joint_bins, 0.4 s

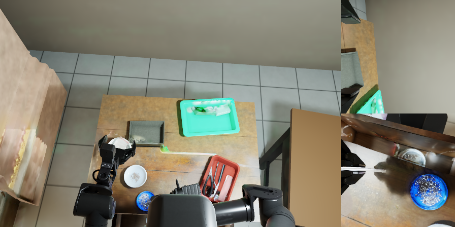R joints -42 -24 101 -124 58 87 95, 240 -31 58, 0 0 -100, 96 26 0, 6. L joints 23 9 4 -135 8 39 -6, 462 233 197, 95 -13 -29, -14 -99 0, 107. Camera 26 25 1342, 43 1 -90, 6 -100 1

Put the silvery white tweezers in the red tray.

127 78 99 107 87 33 101 0 128 128 128 128 128 128 128 255
